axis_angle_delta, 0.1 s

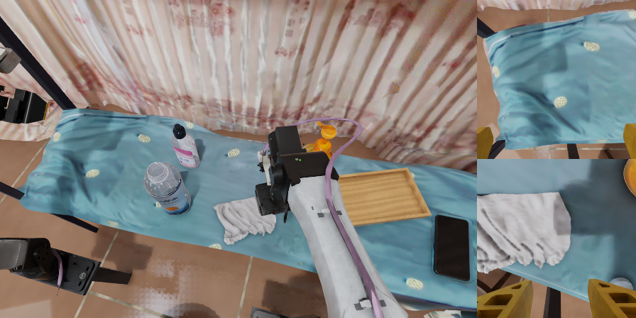R 266 -205 130, 13 7 -99, 46 -89 0, 40. L 279 361 303, 47 1 -88, 0 -100 -1, 94. Camera 53 -167 702, 47 12 -87, 24 -97 0

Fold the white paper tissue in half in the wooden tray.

right position: 0.2 0.8 -0.9; rotation: -0.31 0.62 0.72 1.3; gripper: 4.0
left position: 0.0 0.0 0.0
